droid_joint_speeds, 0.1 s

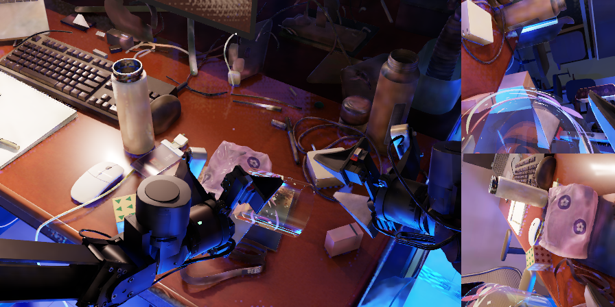R joints 8 82 51 9 -40 54, 400 -143 194, 62 72 -30, 8 -44 -90, 87. L joints -44 95 51 34 2 -71, 360 -49 187, 68 -70 -19, -8 -34 94, 75. Camera -129 -36 719, 74 5 -68, 7 -100 0

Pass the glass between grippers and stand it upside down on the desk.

[0.02, 0.63, 0.89, -0.91, 0.49, -1.08, 0.00, -0.06, 0.12, 0.32, -0.59, 0.12, 0.95, 0.32]
